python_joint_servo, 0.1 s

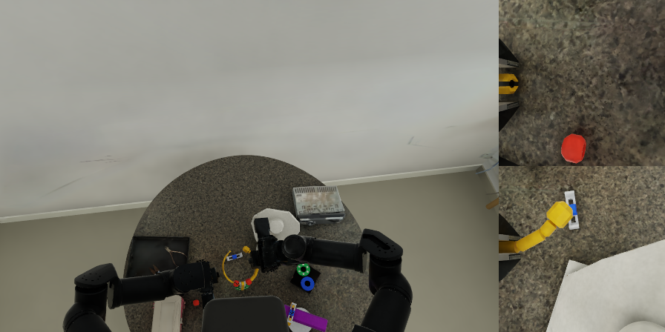R joints -60 -36 97 -98 -136 23 -57, 348 -57 99, 6 17 -98, 9 -98 -16, 12. L joints -48 41 -102 -100 -55 2 -62, 321 130 17, 17 4 -98, -19 98 0, 35. Camera 48 -6 1388, 48 -3 -88, -4 -100 1
right.servo_j([-1.049, -0.635, 1.696, -1.709, -2.368, 0.396, -0.988])
right.gripper.move(0.012)
left.servo_j([-0.846, 0.712, -1.776, -1.750, -0.963, 0.027, -1.078])
left.gripper.move(0.035)

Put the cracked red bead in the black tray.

right.servo_j([-1.049, -0.634, 1.695, -1.709, -2.369, 0.396, -0.988])
right.gripper.move(0.000)
left.servo_j([-0.854, 0.738, -1.766, -1.805, -0.958, 0.041, -1.102])
left.gripper.move(0.036)
